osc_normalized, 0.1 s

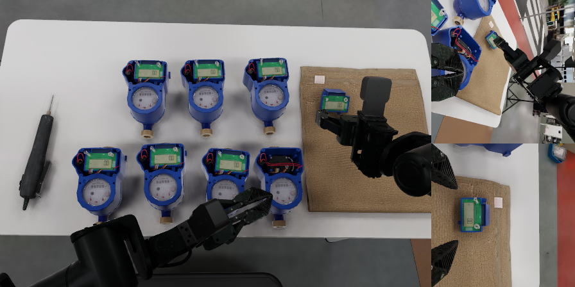R 533 -338 72, 65 -5 -76, -4 -100 3, 79. L 296 -131 164, 44 -81 -37, -88 -48 0, 0. Camera 152 0 943, 32 -3 -95, 1 -100 3

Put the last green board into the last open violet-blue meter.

[0.027, -0.003, -0.048, -0.009, -0.072, -0.001, -0.70, 0.000, 0.000, 0.000, 0.000, 0.000, 0.000, 1.00]
